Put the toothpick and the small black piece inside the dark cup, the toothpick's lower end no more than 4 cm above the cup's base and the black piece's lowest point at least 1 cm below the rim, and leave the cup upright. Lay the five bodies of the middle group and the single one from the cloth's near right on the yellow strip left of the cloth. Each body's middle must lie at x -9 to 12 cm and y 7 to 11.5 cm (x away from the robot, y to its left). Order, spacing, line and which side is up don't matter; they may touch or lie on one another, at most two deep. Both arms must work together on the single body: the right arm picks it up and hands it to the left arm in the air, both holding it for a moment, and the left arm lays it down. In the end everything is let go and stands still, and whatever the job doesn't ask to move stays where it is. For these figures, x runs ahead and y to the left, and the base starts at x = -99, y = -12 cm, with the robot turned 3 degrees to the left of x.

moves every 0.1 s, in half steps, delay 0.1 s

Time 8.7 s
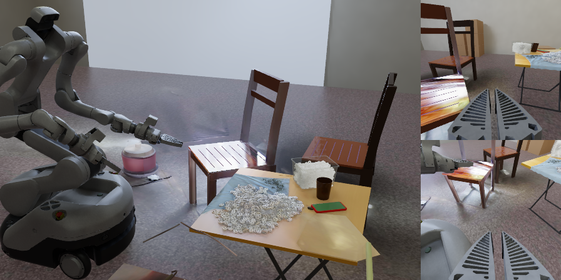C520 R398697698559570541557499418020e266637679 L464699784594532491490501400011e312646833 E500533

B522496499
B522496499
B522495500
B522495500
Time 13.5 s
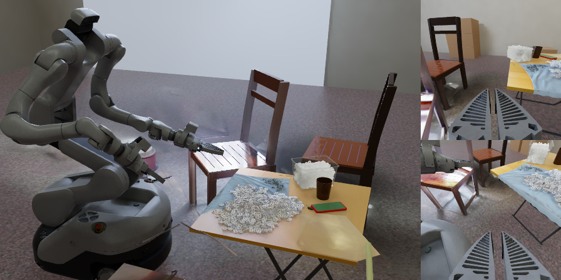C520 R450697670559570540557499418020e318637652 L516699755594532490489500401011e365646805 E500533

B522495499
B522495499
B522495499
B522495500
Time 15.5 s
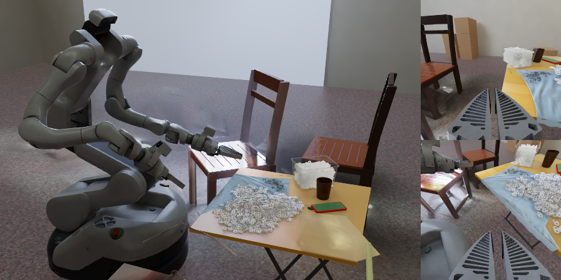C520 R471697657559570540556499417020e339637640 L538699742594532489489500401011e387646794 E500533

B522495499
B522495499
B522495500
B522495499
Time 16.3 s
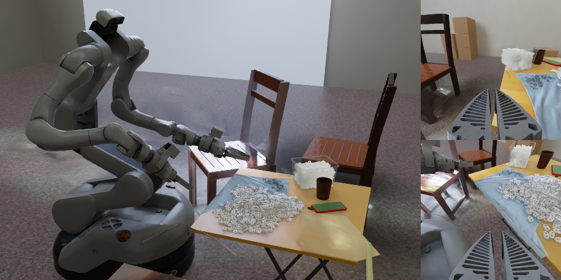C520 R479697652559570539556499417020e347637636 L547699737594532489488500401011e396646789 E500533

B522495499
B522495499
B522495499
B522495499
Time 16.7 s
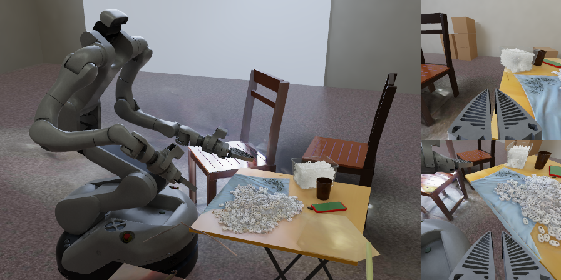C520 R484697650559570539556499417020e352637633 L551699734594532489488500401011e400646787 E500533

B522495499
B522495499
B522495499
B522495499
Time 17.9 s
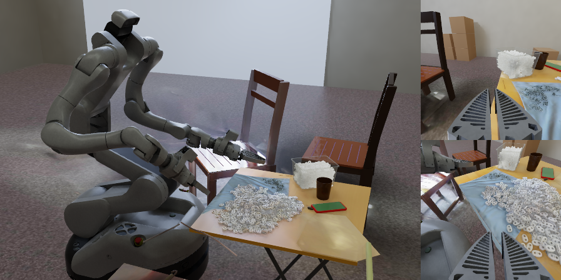C520 R496697642560570539556499417020e364637626 L564699727594532489488500401011e413646779 E500533

B522495499
B522495499
B522495499
B522495500
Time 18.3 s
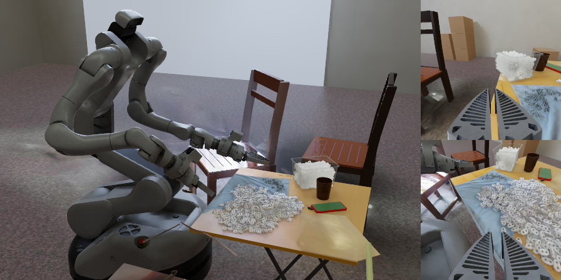C520 R501697640560570539555499417020e369637624 L569699724594532489488500401011e418646777 E500533

B522495499
B522495499
B517496499
B512497500
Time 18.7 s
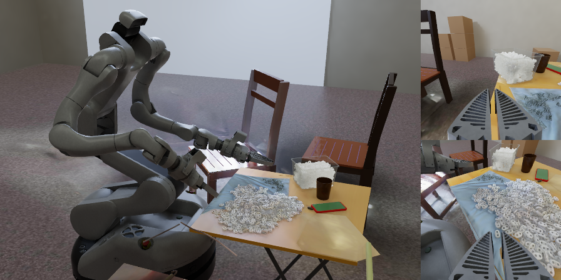C520 R505697637560570539555499417020e372637622 L573699721594532489488500401011e422646775 E500533

B507497500
hold
hold
hold
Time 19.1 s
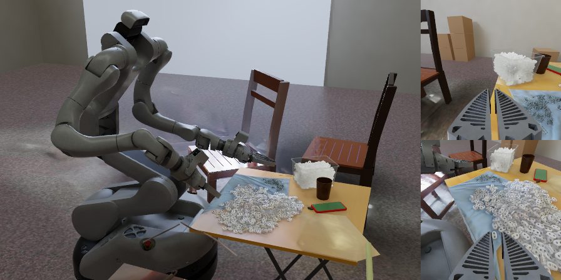C520 R506697637560570539555499417020e374637621 L574699721594532489488500401011e424646774 E500533

hold
B507498500
B512498500
B516498500
B520498500
B521499500
B522499500
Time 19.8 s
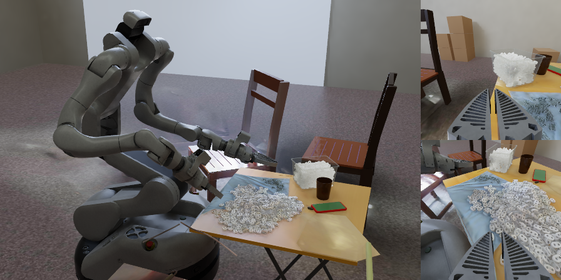C520 R509697635560570539555499417020e377637620 L578699719594532489488500401011e427646772 E500533

B522498500
B522498500
B522498500
B517498500
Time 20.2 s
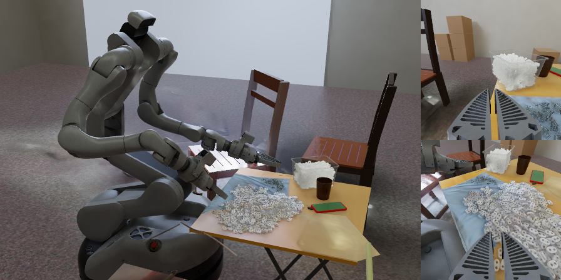C520 R514697634560570539555499417020e381637618 L582699718594532489488500401011e431646771 E500533

B512498500
B508498500
hold
hold
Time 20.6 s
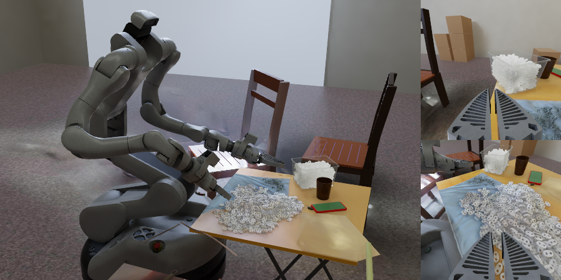C520 R516697633560570539555499417020e384637617 L585699717594532489488500401011e433646770 E500533

hold
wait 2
L500500500499498498508
L500500500499498498508
L501500497500500500505
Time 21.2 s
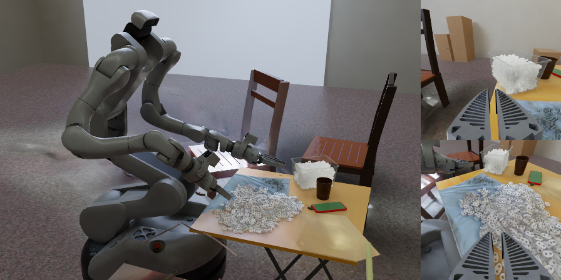C520 R516697633560570539555499417020e384637617 L585699717594531489488500401017e434646770 E500533

hold
hold
hold
L500500500500500500495
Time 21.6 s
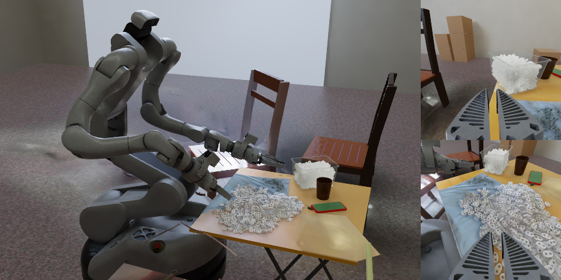C520 R516697633560570539555499417020e384637617 L585699717594532489488500401018e434646770 E500533

L500500500500500500495
L500500500500500500495
hold
hold
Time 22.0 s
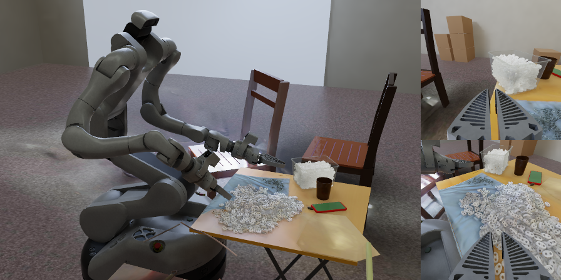C520 R516697633560570539555499417020e384637617 L585699717594532489488500401012e434646769 E500533

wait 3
L502510495
L502520489
L503526484499502498500
L505526485
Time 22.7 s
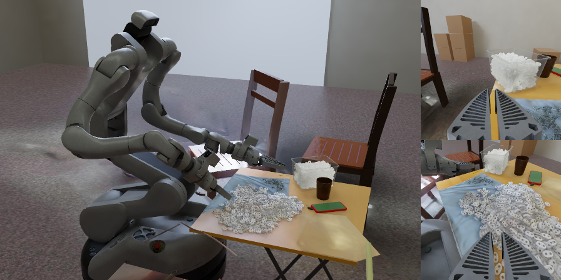C520 R516697633560570539555499417020e384637617 L585702715594531489488500401012e435647768 E500533

L505526485
L504516488
L504514494
L507516497
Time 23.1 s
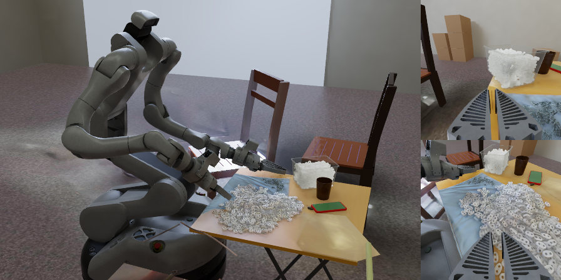C520 R516697633560570539555499417020e384637617 L586706713594531488487500401012e438648767 E500533

L506514500
L504510500
L503506501
L501504504
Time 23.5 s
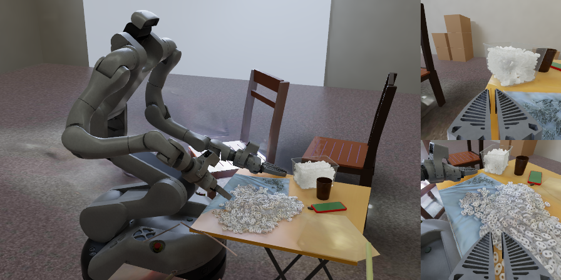C520 R516697633560570539555499417020e384637617 L587708712594531488487500401012e440648766 E500533

L501504504
L501504502
L501504502500502500495
L499504503500502500495
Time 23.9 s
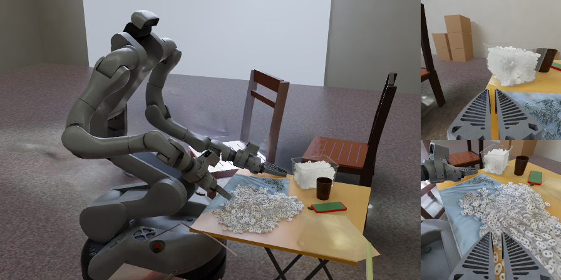C520 R516697633560570539555499417020e384637617 L587708712594531488487500401008e440648766 E500533

L498502501500500500495
hold
hold
hold
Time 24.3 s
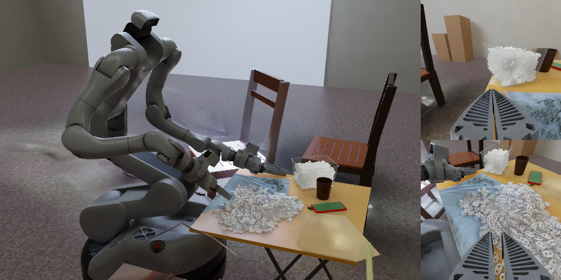C520 R516697633560570539555499417020e384637617 L587708713594530488487500401000e440648767 E500533

hold
L500496500
L500490500
L500480500
L498472501
L498470501
L498480501
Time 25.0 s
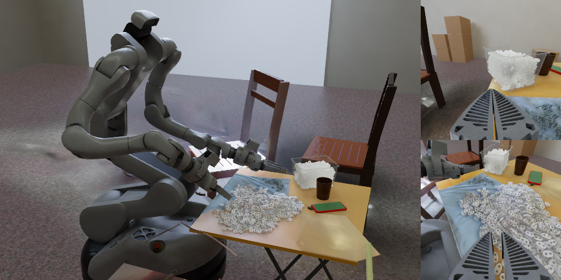C520 R516697633560570539555499417020e384637617 L587703713594530488487500401000e438648767 E500533

L500480500
L500474500
L500468500
L498480501
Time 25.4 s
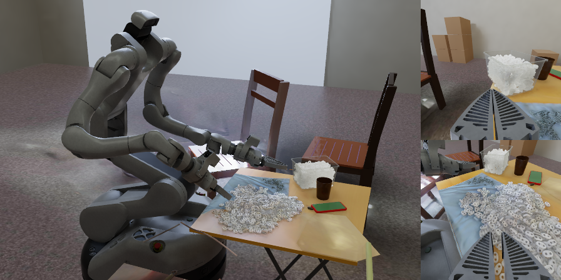C520 R516697633560570539555499417020e384637617 L587699713594530487487500401000e437647768 E500533

L498480501
L498476501
L500468500
L500480500
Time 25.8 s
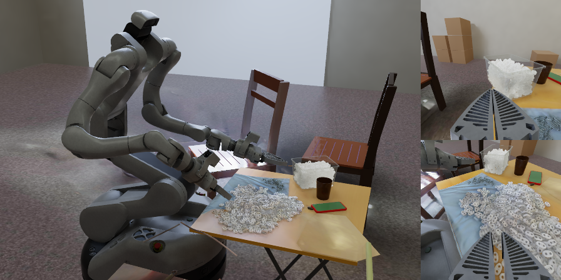C520 R516697633560570539555499417020e384637617 L587694713594530487487500401000e435647768 E500533

L500480500
L498474501
L500468500
L500478500
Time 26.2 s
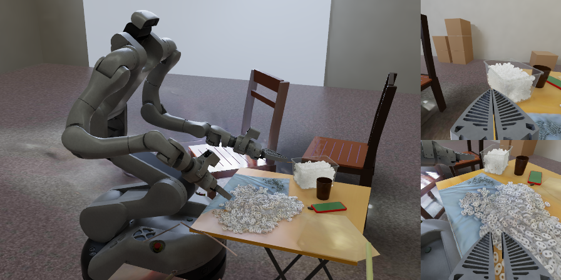C520 R516697633560570539555499417020e384637617 L587690712594531487487499401000e434647769 E500533

L501478502
L499474503
L499468503
L498478501
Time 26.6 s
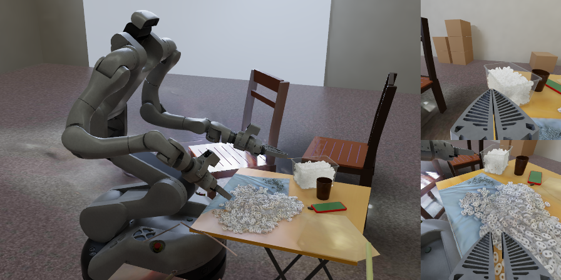C520 R516697633560570539555499417020e384637617 L587685712594531487487499401000e434646769 E500533

L501478502
L501474502
L501468502
L501478502
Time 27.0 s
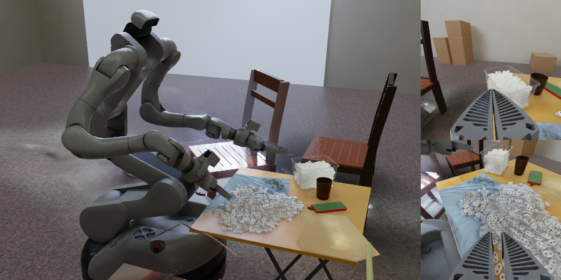C520 R516697633560570539555499417020e384637617 L587680712594531487487499401000e433646769 E500533

L499490503
hold
hold
hold
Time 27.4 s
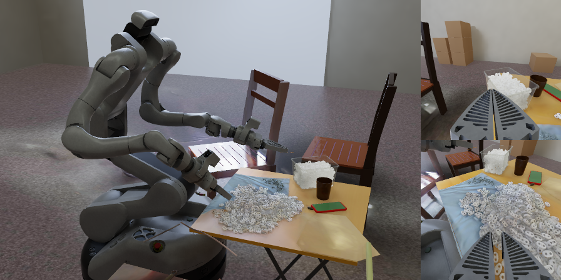C520 R516697633560570539555499417020e384637617 L587679713594530487487500401000e433646769 E500533

hold
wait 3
L506500487501502502500e511502502
L517498453497508503500e538508505
L533490411491516504500e574512509
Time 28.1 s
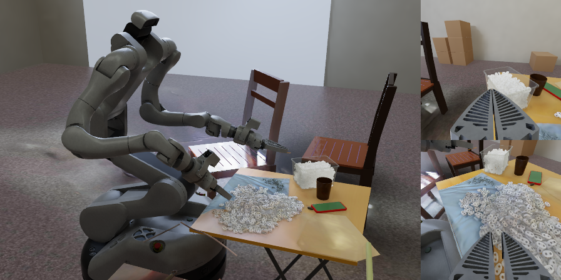C520 R516697633560570539555499417020e384637617 L587679709594532486485499401000e438647769 E500533

L542488379489522506500e607510511
L547488363493528509500e633504514
L547488365499530509500e649492516
L545490382507530508500e656478516
